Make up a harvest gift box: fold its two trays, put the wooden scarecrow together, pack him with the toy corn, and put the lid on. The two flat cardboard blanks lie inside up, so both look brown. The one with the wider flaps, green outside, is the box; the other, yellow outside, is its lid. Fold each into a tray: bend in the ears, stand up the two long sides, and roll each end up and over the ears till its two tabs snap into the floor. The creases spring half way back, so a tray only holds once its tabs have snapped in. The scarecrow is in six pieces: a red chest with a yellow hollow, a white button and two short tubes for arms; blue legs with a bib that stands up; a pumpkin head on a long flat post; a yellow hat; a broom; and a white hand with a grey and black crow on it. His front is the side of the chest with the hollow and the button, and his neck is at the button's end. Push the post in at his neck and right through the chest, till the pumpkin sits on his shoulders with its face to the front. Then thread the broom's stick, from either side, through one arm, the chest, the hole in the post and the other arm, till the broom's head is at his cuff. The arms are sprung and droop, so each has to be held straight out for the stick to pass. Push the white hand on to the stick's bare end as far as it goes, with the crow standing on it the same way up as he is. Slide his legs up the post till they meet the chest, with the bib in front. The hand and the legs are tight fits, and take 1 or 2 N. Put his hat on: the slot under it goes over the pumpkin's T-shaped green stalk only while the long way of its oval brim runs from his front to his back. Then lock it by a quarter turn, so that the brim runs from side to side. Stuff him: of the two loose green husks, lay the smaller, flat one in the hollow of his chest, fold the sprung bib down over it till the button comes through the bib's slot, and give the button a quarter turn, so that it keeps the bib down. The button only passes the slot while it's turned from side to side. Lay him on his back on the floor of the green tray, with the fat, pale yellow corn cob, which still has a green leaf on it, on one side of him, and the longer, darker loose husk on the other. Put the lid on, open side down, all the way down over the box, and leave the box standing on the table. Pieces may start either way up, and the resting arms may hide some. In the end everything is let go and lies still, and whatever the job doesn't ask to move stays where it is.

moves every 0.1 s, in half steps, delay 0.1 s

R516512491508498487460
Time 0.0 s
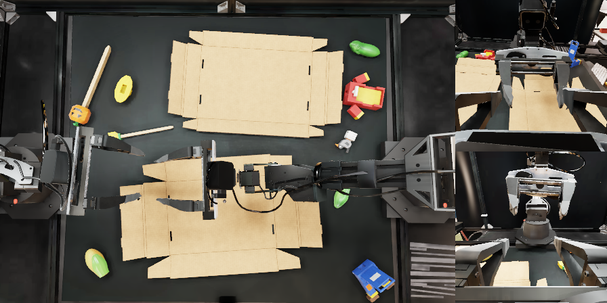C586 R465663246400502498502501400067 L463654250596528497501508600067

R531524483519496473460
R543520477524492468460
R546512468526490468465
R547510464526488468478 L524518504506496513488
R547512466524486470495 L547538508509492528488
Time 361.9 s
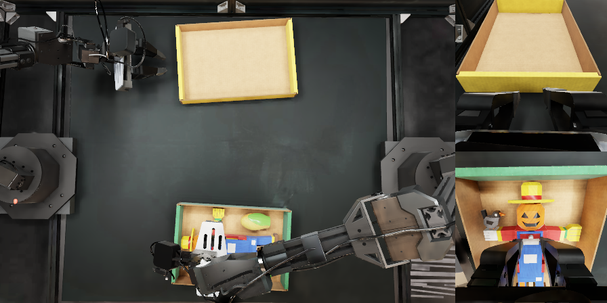C586 R492700207501600502495502400025 L464702318586550506492501600024

R496492501500500502491
R494492501500500502491
R496494501
R496492501
R498500500
R500506500500502500490
R502506498500476500490
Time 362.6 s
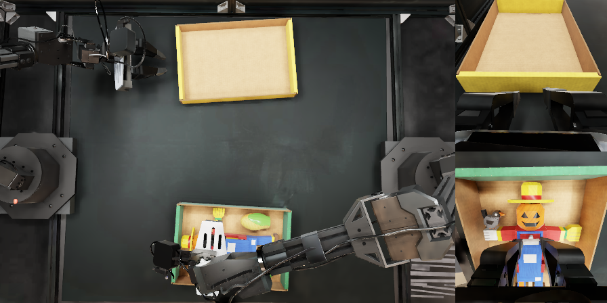C586 R492700207501600502495502400025 L464702318586550506492501600024

R502504498500450500490
R502506498500436498490
R504506499500434498490
R504504499500460498490
R505504497500484500490
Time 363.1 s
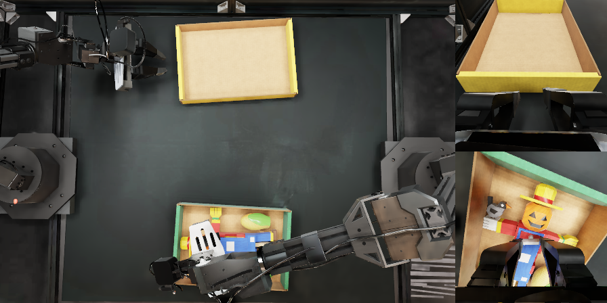C586 R491700208500600502536502407025 L464702318586550506492501600024

R503498496
R501494496
R500494498500498502514
R499494496500500502510
R501494496500500502506
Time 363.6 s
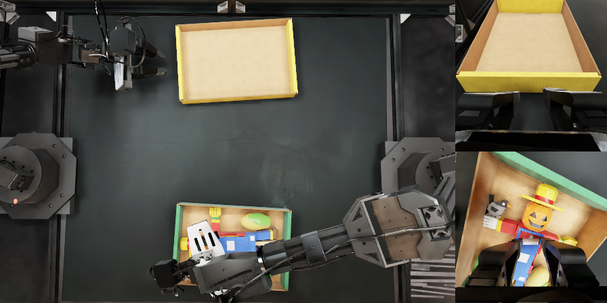C586 R491700208500600503537503407034 L464702318586550506492501600024

R503496494
R501494494
R501494494
R503492494
R503488492
R503488494
R503490494
R501490494
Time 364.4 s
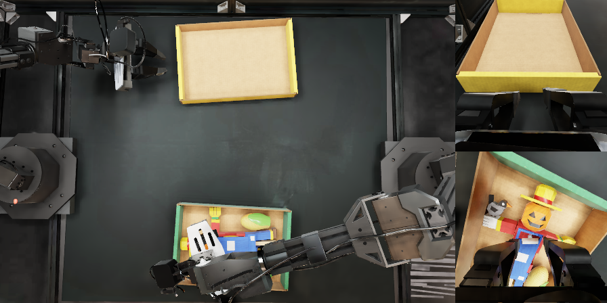C586 R491700208500600503537503407034 L464702318586550506492501600024

R501494494
R501492494
R501494494
R501494494
R501496496
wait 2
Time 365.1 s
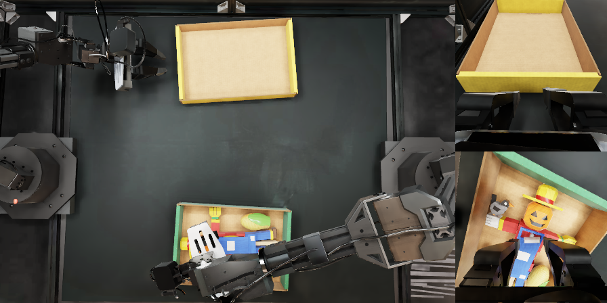C586 R491699208499600503538503407034 L464702318586550506492501600024

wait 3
R500502500
R500502500500500500481
R500502500500500500481
R500502500500500500489
R500504502500500500491
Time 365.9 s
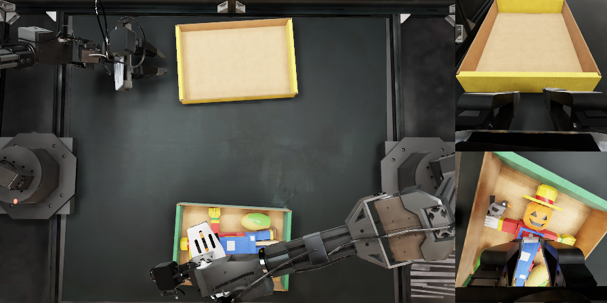C586 R491699208499600503537503407025 L464702318586550506492501600024

R500502500500500500491
R500502502500500500491
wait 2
R502508502
R504512501501500496490
R504512503501466496490
R506512503501430496490
R504512501501412496490
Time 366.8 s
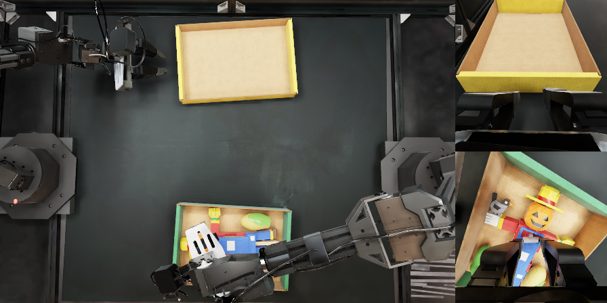C586 R491699208498600503556503417025 L464702318586550506492501600024

R506512499501410496490
R506512501501410496490
R508512501501408496490
R508512501501408496490
R509512497501410496490
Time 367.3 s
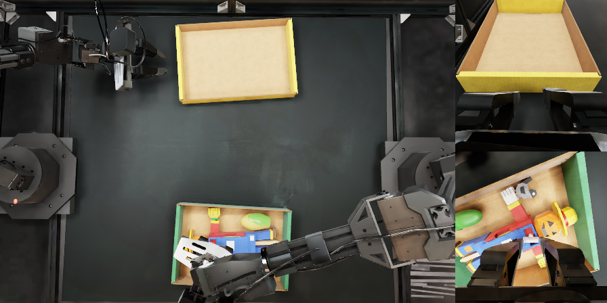C586 R491699208497600501597503477025 L464702318586550506492501600024

R508512499501444496490
R508512499501478494490
R510512500501494494490
R508514499
R508512499
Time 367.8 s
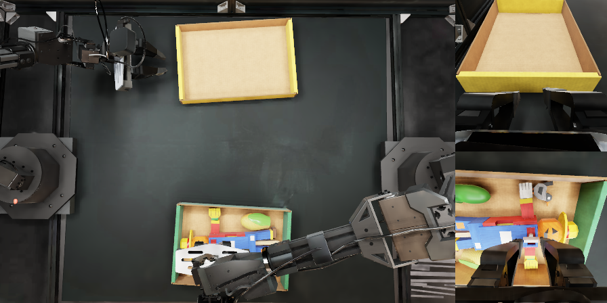C586 R491699208497600501600503501025 L464702318586550506492501600024

R508512499
R506512499
R506512499
R506510499
R504510499
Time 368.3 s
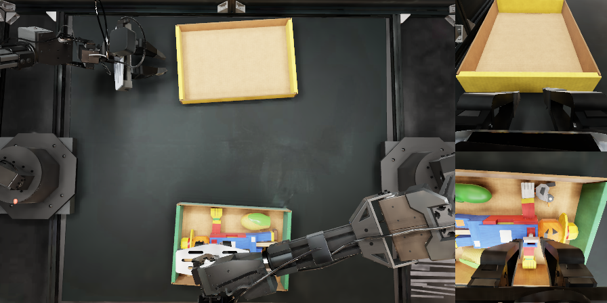C586 R492699208497600501600503502025 L464702318586550506492501600024

R504510499
R502508498
R502508500
R500504500500500500490
R498496498
R498496498500500502514
R498498498500500502509
R498498498500500502505
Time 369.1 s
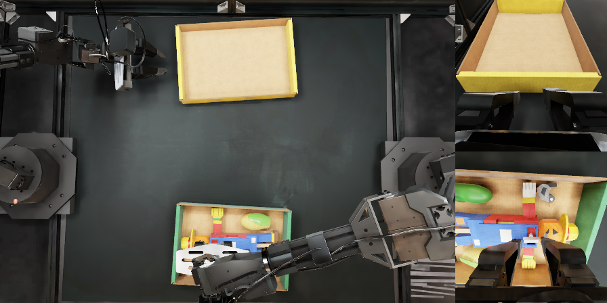C586 R492699208498600501600502502034 L464702318586550506492501600024

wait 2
R496494499
R498496500
R498496500
R498466500
R498436500
R496410499
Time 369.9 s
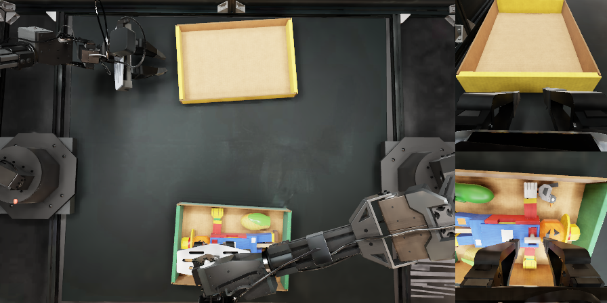C586 R493697208500600502600500502034 L464702318586550506492501600024

R492394499
R503420527505510515491
R517454554514520523491
R514476545513516521495
R517488552513514521500
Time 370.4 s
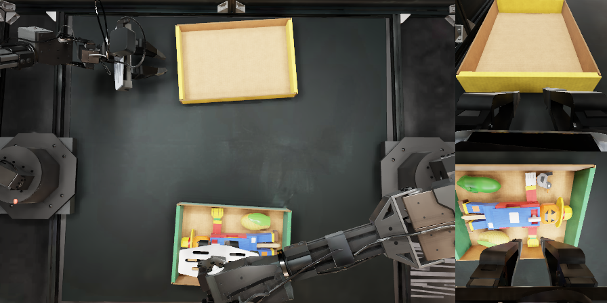C586 R495686213492599508600508494025 L464702318586550506492501600024

R523492563514516525500
R519490552510514522500
R520492558510514524500
R526496572509514528500
R521494567507512528500
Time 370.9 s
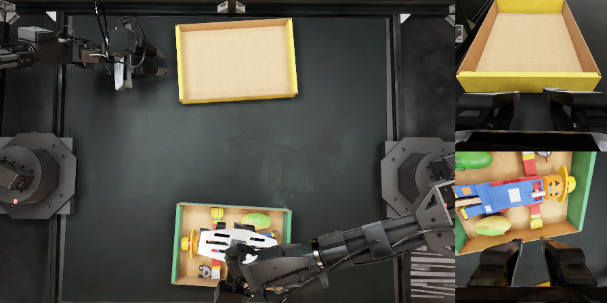C586 R501686224478596517596525486025 L464702318586550506492501600024

R522496571505512527500
R525498578505514529500
R523500573503514527500
R525500574501512527500
R529504576499512528500
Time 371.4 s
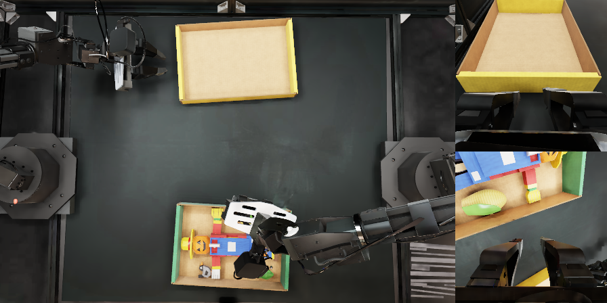C586 R507686238461589522587544479025 L464702318586550506492501600024

R527504574497512528500
R529504576493512527500
R531506577491514527500
R528504572492514523500
R530508572488514522500
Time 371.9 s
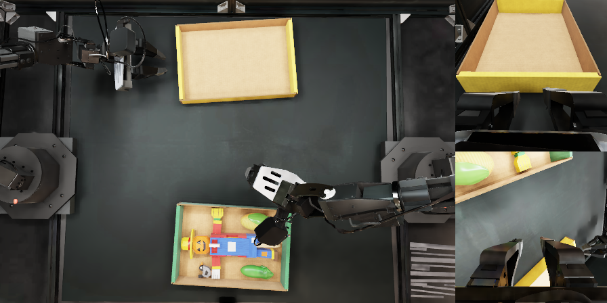C586 R514687253445581522574559468025 L464702318586550506492501600024

R531510575486516524500
R529508566486516520500
R531510566485516518500
R532512569482518519500
R526510559483516515500
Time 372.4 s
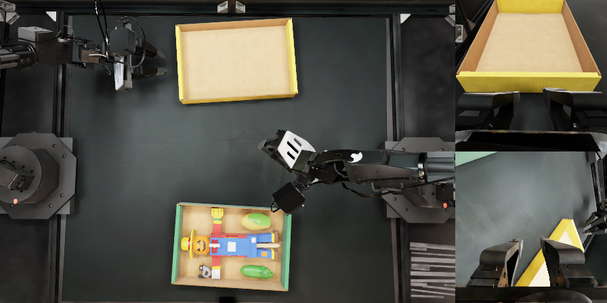C586 R521687267435573520559566453025 L464702318586550506492501600024

R530512562481518515500
R533514565477520516500
R527512556481518513500
R530512560480518511500
R532514561476518512500
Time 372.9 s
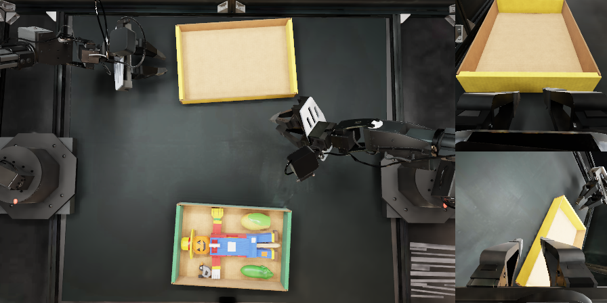C586 R526688279428567520543565437025 L464702318586550506492501600024

R528512550482512507500
R531514554480514509500
R533518557474516512500
R528518548476514508500
R532522550474516508500
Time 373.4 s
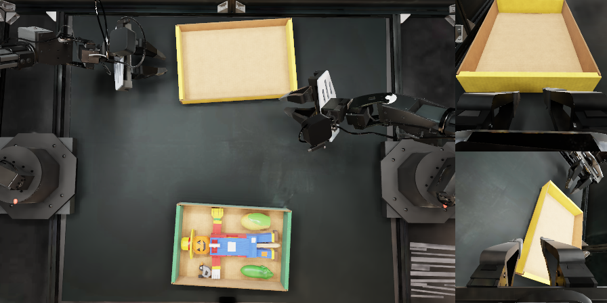C586 R532688292424563519528557423025 L464702318586550506492501600024

R529520552470516511500
R538522570463520514500
R537518580461520515500
R535518577460516517500
R535520575460512517500
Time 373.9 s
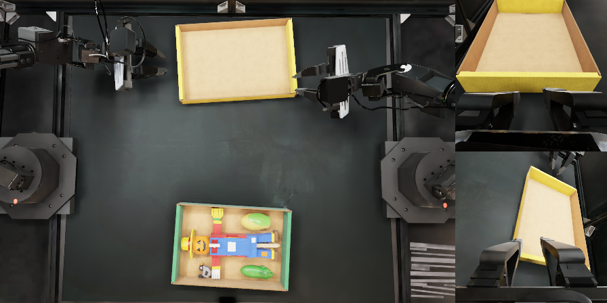C586 R539691305420558513513538409025 L464702318586550506492501600024

R534526569461510513500
R530528558463506512500
R524526547470504509500
R518526538476502508500
R513526529481502505500
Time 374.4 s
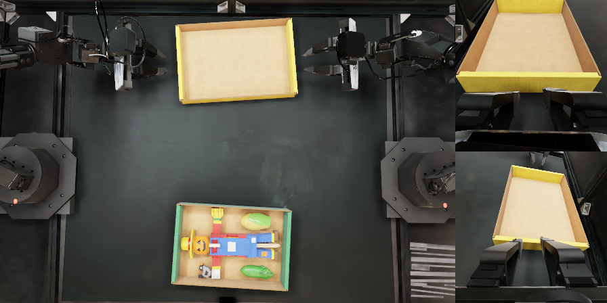C586 R545695317415553503507516402025 L464702318586550506492501600024

R512526524483502505500
R511522520485502503500
R511518520487502504500
R511518518487502502500
R511518516487502502500
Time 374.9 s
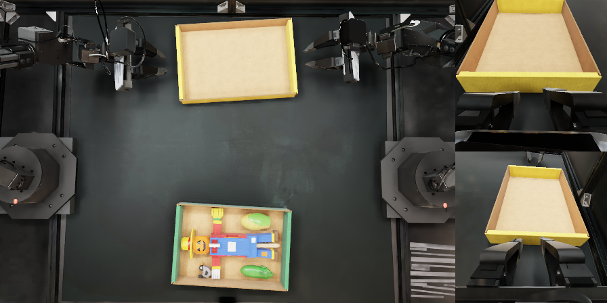C586 R546698320414551498507508401025 L464702318586550506492501600024

R511516516489502502500
R510514514491502503500
R508510512493502503500
R507508507
R505506505
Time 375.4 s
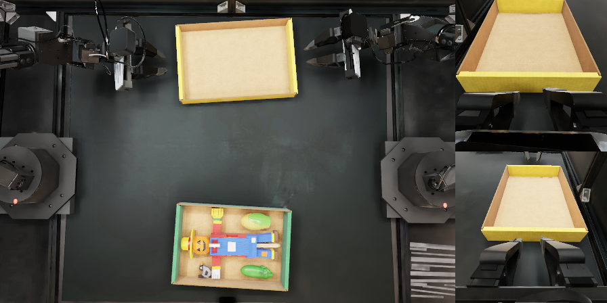C586 R547699321414550496507504400025 L464702318586550506492501600024

R505506505
R505506505
R505506505
R502504502
hold
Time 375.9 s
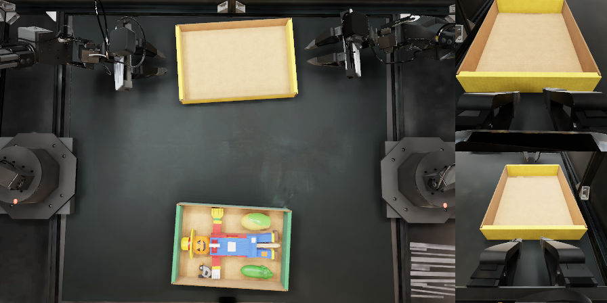C586 R548700322413550496506503400025 L464702318586550506492501600024

hold
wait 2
R490516500 L510516502
R482528499 L518528503
R482528499 L520530502
R476518496 L522524500
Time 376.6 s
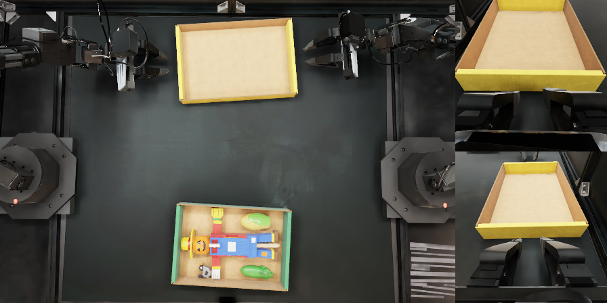C586 R546704322413550497505501400025 L465705318586550507491501600024

R474514495 L524516502
R478508496 L522510502
R479500492 L520504500500502498500
R483498493 L516500499
R481496493502496502500 L516496499501502496500
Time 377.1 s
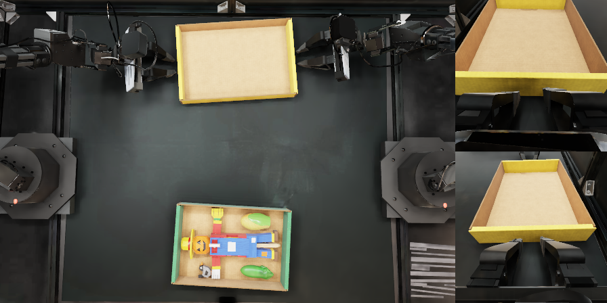C586 R543705322413550497505501400025 L469706318587549507491502600024

R479494490 L519496495
R479492490501496504500 L519496495499504496500
R481492491 L519496497
R482494489502494502500 L517494495
R482496487502494502500 L516496493
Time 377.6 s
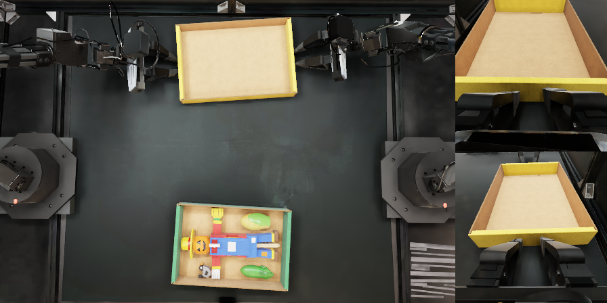C586 R542705322413549497504501400025 L470706318587548506492502600024

R482494487502494502500 L515496495
R482494485502494502500 L516496493
R482494487502494502500 L516496493
R482494485502494502500 L516496493
R482494485502494502500 L515496495
R482494487502494502500 L515496495
R482494485502492502500 L515496495
R482494485502492502500 L516496493
R482492485502492502500 L515496495
R482494487504494503500 L516496493
R482470478502494502500 L517474487
R481448468502494502500 L516450477
R481430448500494502500 L514432458499504496500
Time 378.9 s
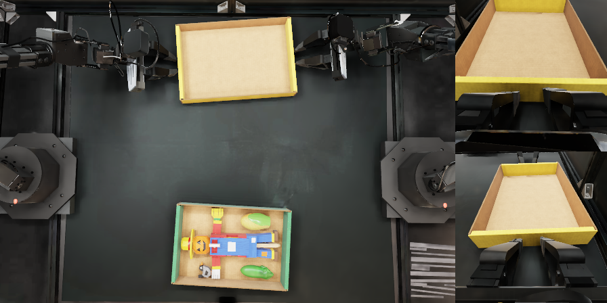C586 R542702322412548498503501400025 L470703318587548507491503600024

R480426427498494502500 L513428439496506497500
R479430413485494495500 L509434426484506501500
R478436405475496493500 L508440420473508505500
R479440401471494493500 L509444416466508506500
R479444401469492492500 L509448416467508504500
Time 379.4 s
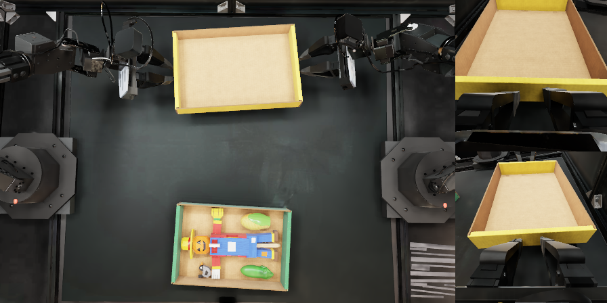C586 R541689309414551493499485401025 L469690306586551499490519598024

R479446401468492494500 L511448417467510502500
R479446401468492496500 L511450415467510502500
R479448401467492500500 L511450415465510500500
R479450401467490502500 L509452414466508498500
R479452399465492502500 L510454419466508496500
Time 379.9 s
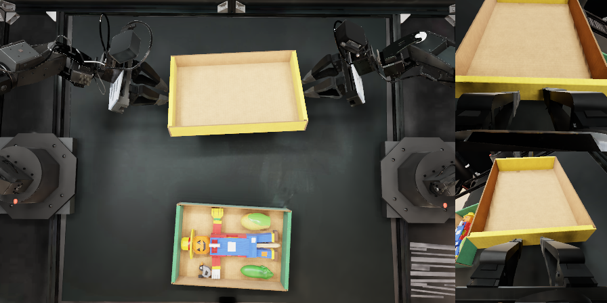C586 R541679293417551479497459409025 L469681290584551482492544589024

R481454401465492502500 L510454419464508496500
R481454403466494506500 L510456421464506496500
R483456403466496506500 L510458421464504496500
R482458407466498508500 L510460423465502494500
R483458412466500508500 L509462424463500493500
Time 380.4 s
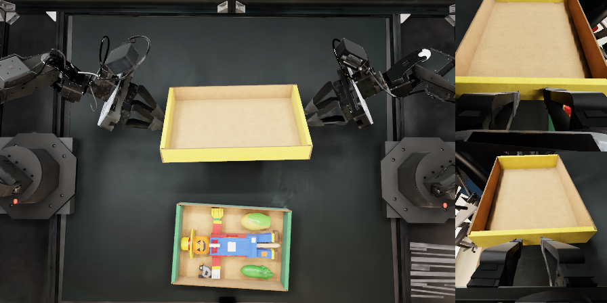C586 R540671275417544466498436423025 L468673273583544466495566575024

R485460414464504510500 L511462429463498491500
R486462416464504510500 L510464431461496491500
R486466418464506510500 L510468433461494491500
R488468419464508510500 L510468435463494491500
R488470421464510510500 L508470434463492493500
